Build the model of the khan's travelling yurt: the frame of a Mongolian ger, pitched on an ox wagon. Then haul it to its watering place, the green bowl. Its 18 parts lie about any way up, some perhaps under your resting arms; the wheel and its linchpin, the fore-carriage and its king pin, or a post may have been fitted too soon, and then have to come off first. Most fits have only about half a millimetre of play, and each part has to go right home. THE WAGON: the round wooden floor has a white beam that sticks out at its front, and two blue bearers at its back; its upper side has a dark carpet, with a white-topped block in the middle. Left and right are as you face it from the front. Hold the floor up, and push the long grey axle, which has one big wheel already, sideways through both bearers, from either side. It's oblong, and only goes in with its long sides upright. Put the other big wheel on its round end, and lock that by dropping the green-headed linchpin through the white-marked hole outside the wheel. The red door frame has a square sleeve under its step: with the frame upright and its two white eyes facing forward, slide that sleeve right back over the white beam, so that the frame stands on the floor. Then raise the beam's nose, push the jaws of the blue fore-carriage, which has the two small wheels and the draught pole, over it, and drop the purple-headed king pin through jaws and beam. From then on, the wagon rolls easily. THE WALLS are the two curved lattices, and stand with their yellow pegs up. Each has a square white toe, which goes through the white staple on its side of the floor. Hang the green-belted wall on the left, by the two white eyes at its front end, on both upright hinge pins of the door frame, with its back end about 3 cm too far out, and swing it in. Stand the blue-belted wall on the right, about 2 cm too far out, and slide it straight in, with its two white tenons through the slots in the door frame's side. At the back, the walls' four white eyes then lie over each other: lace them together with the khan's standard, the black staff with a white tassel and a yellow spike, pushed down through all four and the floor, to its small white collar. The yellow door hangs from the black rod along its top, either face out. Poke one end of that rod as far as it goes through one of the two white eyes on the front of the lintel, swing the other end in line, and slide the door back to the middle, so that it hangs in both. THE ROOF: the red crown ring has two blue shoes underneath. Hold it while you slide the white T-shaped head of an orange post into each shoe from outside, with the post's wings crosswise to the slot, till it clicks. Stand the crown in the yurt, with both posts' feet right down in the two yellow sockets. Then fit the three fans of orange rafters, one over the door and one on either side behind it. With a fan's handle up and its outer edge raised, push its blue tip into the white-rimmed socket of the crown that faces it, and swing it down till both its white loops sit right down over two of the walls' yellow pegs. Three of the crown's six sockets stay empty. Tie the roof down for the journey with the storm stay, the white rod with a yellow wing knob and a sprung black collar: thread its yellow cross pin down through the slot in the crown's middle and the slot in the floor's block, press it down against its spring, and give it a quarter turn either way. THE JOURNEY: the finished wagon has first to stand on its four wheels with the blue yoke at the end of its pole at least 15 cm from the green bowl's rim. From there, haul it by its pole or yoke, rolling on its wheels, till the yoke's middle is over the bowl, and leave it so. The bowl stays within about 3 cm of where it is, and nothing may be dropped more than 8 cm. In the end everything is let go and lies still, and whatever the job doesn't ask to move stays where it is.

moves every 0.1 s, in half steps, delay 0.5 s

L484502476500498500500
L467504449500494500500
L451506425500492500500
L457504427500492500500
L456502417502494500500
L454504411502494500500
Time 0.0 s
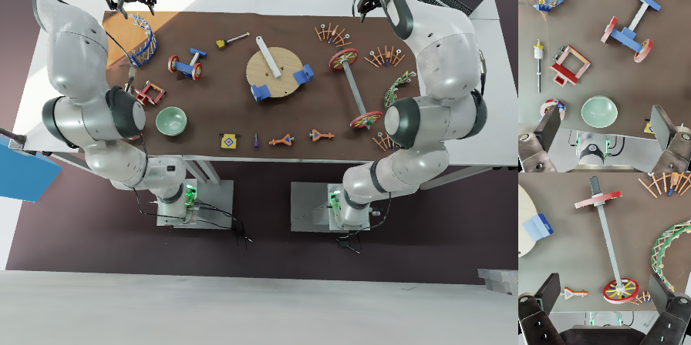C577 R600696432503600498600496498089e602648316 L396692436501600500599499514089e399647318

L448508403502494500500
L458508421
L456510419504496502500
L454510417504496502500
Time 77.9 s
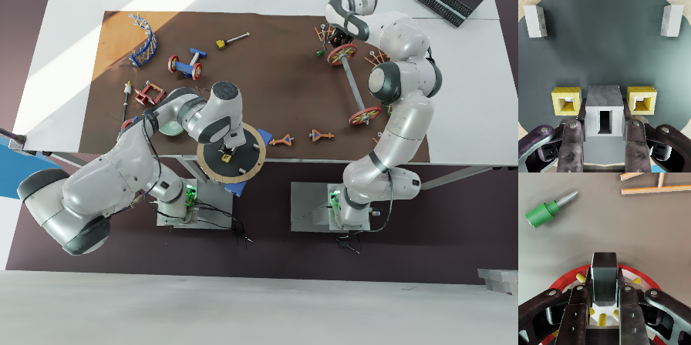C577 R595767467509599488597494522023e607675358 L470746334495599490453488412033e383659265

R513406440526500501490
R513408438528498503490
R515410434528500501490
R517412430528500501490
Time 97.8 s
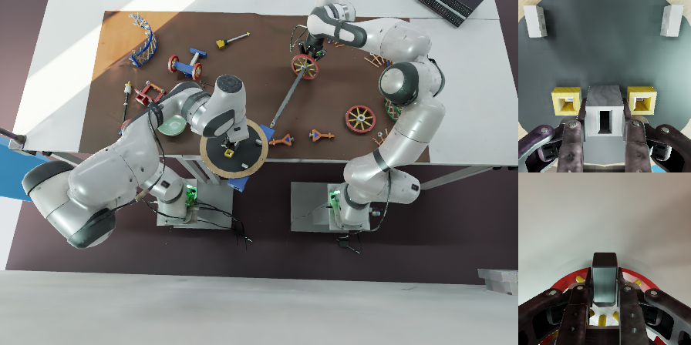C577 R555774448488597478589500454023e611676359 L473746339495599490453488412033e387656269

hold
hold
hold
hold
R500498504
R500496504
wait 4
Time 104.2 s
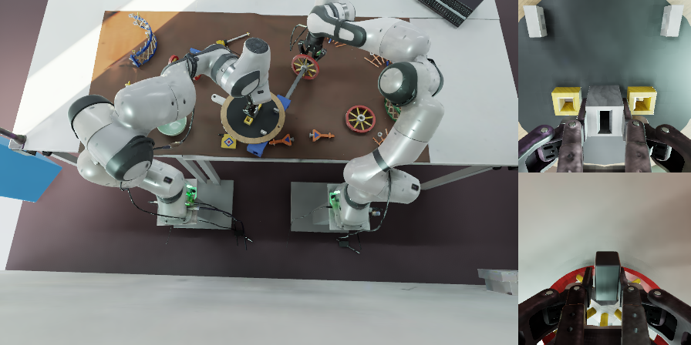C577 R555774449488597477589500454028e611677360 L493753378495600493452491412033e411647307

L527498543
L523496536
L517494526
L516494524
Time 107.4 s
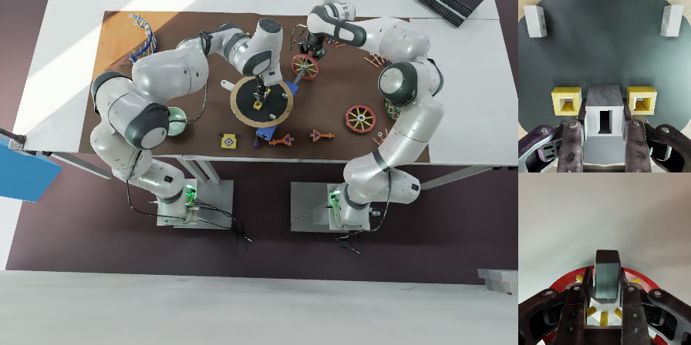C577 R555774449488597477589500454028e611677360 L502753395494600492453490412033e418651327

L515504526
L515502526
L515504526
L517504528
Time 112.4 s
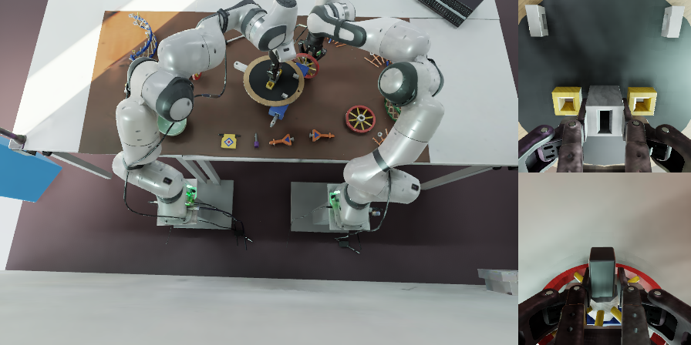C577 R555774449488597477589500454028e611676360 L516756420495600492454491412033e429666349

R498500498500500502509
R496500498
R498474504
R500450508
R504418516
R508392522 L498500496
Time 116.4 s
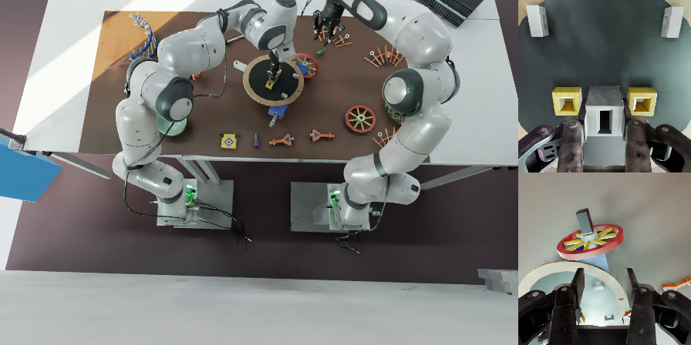C577 R565733443483596480569497428045e608660342 L515756420495600492454491412033e429666349

R557504433502562484500
R557508433504562486500
R557508435504562486500
R559510435504562486500
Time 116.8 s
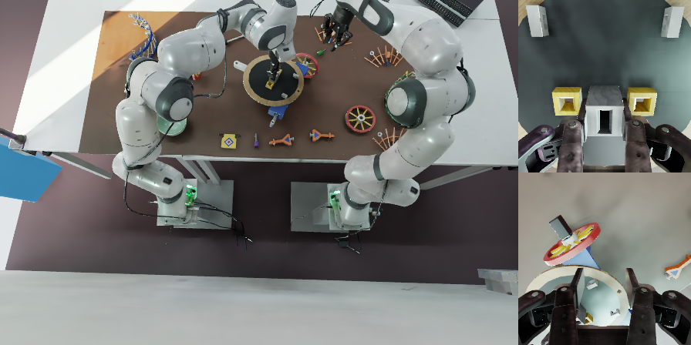C577 R572731434482597483547493412050e605653330 L515756420495600492454491412033e429666349

R559510435504564486500
R557512435504564486506
R557512435504562486506
R557512435504562486506
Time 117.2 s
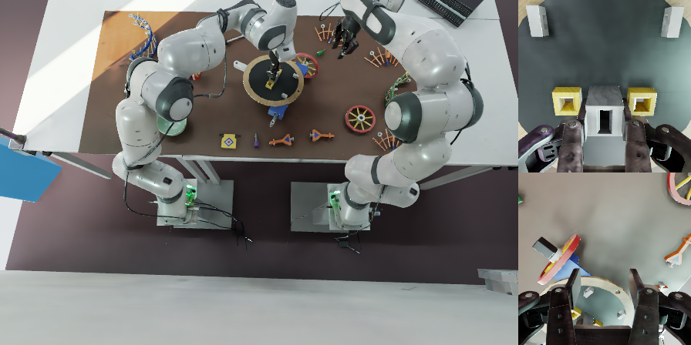C577 R578731426483598486524490403053e601649319 L515756420495600492454491412033e429666349

R555512437504562486500
R555514437504562486500
R555516437504562486500
R557518437504562486500
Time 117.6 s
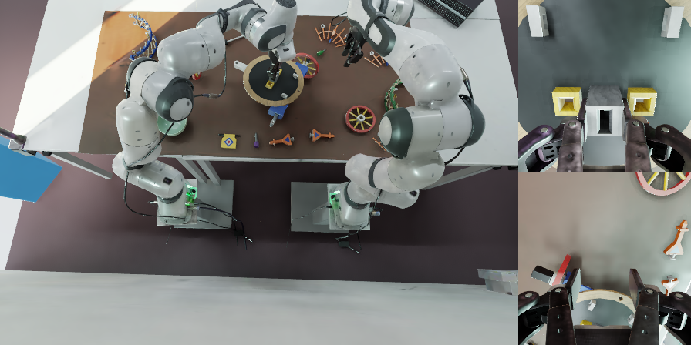C577 R585731418484598490495489401059e595647307 L515756420495600492454491412033e429666349

R557520437504562486500
R557524437504562484500
R557526437504562484500
R555530437504562484500
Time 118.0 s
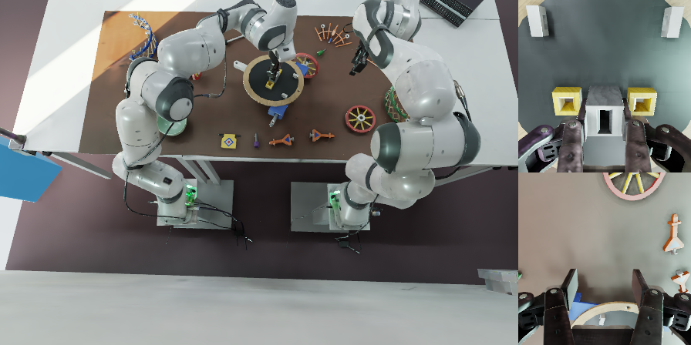C577 R592732409486599493467489406059e589647297 L515756420495600492454491412033e429666349

R557534437504562486500
R557540437504562486500
R559546437504562486500
R555560441504558486500
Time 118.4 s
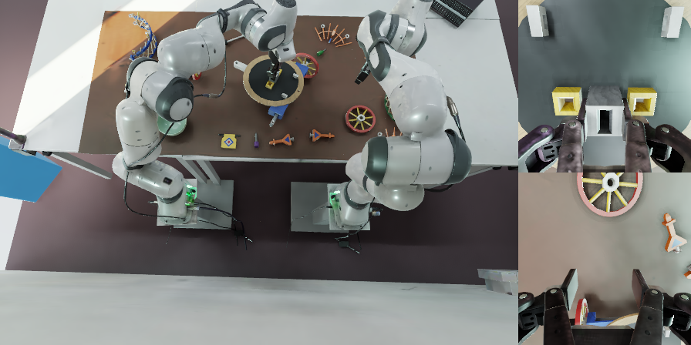C577 R600736399490599495439490421059e582648288 L515756420495600492454491412033e429666349

R551572447504556486500
R541562459504544486500
R533570469504534488500
R526578477504528488500
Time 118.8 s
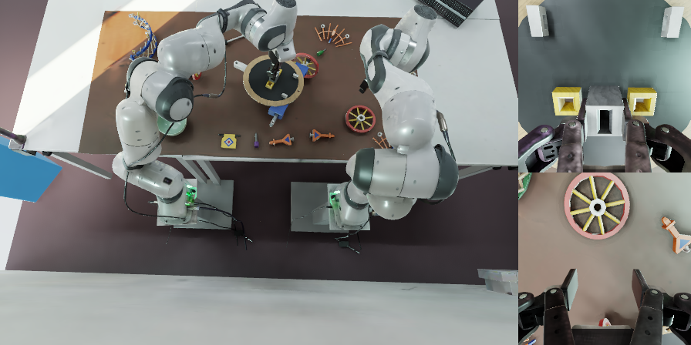C577 R607741391493600497419492441059e576651282 L515756420495600492454491412033e429666349

R524584480504524488500
R520566484502518490500
R516560490502514492500
R512552498502510492500
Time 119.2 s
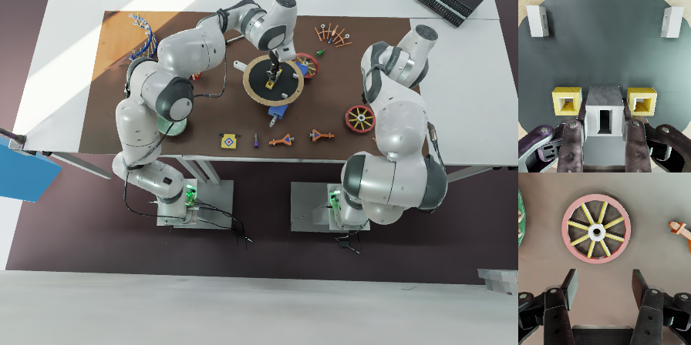C577 R611750385495600498410494457059e573653279 L515756420495600492454491412033e429666349

R510550502502508494500
R506550504500506494500
R504546506500506496500
R504540508500506498500
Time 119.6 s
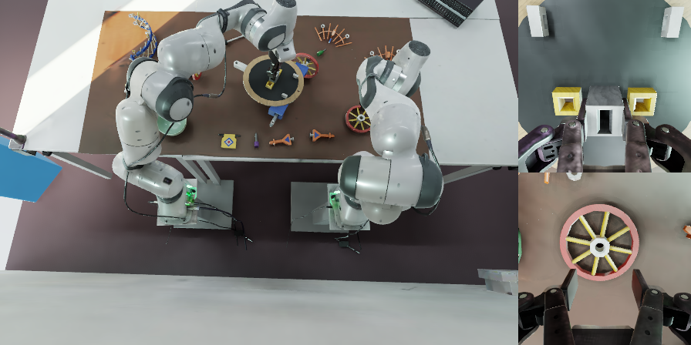C577 R613761382497600499407497464059e571653280 L515756420495600492454491412033e429666349

R504536508500506498500
R504534508500506498500
R504534508500506498500
R504534508500506498500
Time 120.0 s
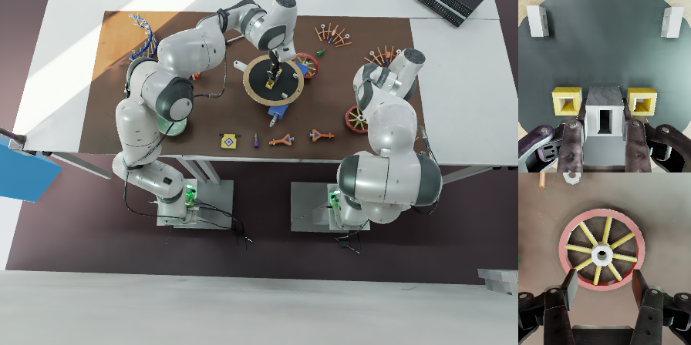C577 R614766382499600500407499464059e571653281 L515756420495600492454491412033e429666349

R502528508
R502522508
R502516508
R502514508
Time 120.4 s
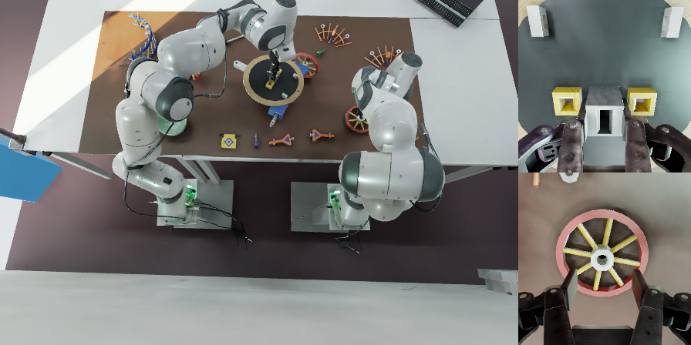C577 R614769382499600499406499465059e572652283 L515756420495600492454491412033e429666349

R502512508
R502512506
R502508504
R502504502
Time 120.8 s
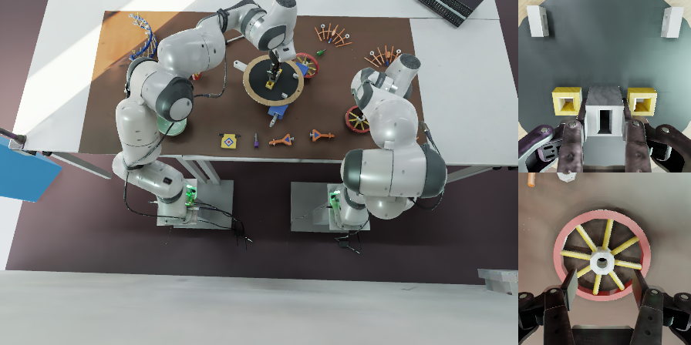C577 R614771382498600499406498465059e573652284 L515756420495600492454491412033e429666349

hold
hold
hold
hold
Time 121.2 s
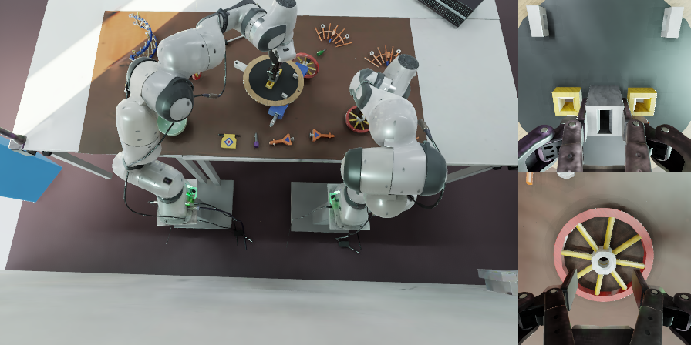C577 R614772382500600499406499467059e573651286 L515756420495600492454491412033e429666349

R498516502
R498530502
R498542500
R498544498
R500534496
R500528498
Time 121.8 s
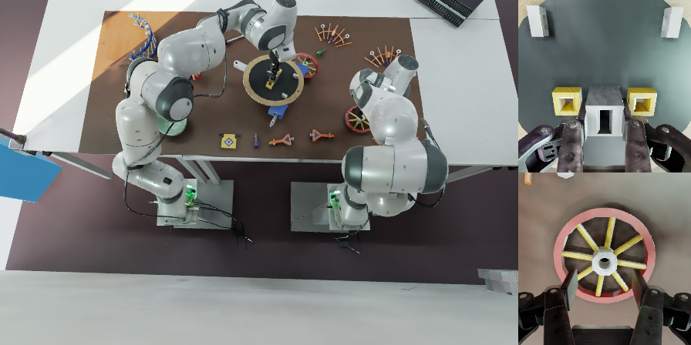C577 R615773383500600500405499467059e574651287 L515756420495600492454491412033e429666349

R500522498
R500522498
R500522498
R500524498
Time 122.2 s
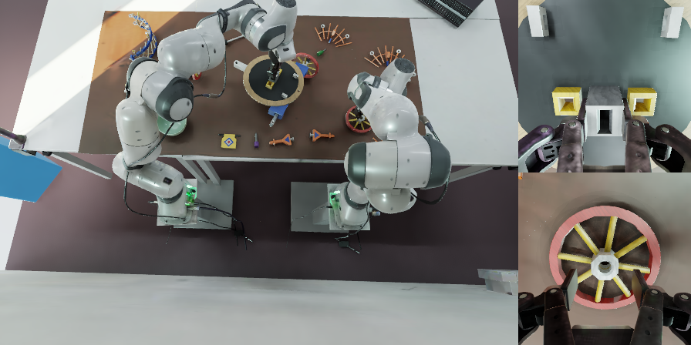C577 R614778383500600500406500467059e576650289 L515756420495600492454491412033e429666349

R498524498
R498518496
R498512496
R500508496
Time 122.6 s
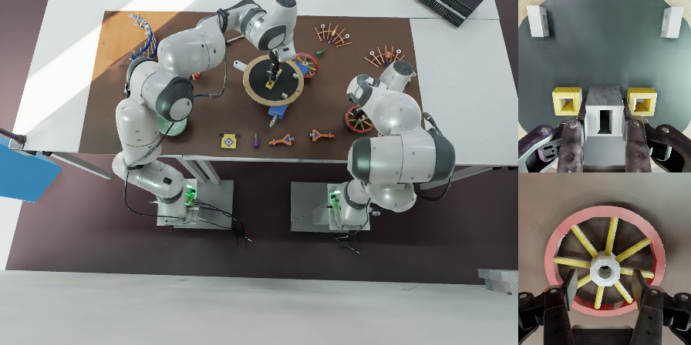C577 R615781383500600500406500467059e578649292 L515756420495600492454491412033e429666349

R502504498
R502504498
R500504498
R500504498
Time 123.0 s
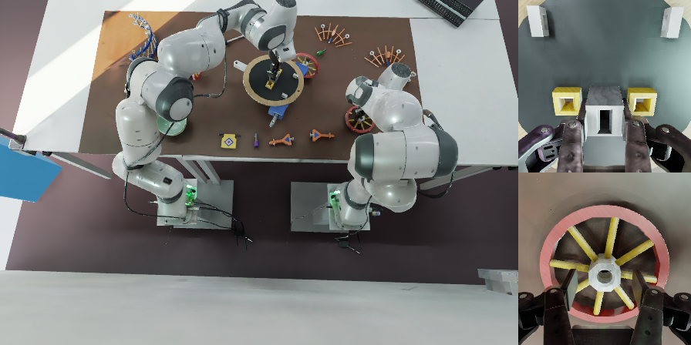C577 R614783383499600500406499467059e579649294 L515756420495600492454491412033e429666349

hold
R500502500500500500460
R500500500502500500460
R500500500502500500460
R496500496500500502460
R494502492498498502468
